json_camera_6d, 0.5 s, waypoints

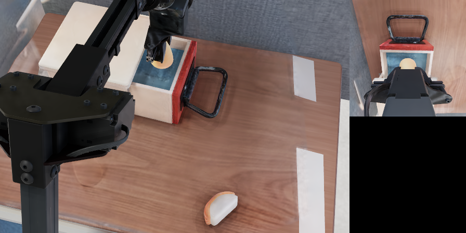R -21 -103 643, 0 51 86, -27 83 -49, 25. Camera 612, 0 -53 -85
{"arm": {"position": [-0.021, -0.103, 0.643], "rotation": [0.964, 0.230, -0.137, -0.268, 0.827, -0.495], "gripper": 0.025}}

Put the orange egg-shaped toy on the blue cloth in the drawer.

{"arm": {"position": [-0.021, -0.090, 0.659], "rotation": [0.963, 0.232, -0.135, -0.268, 0.818, -0.509], "gripper": 0.000}}
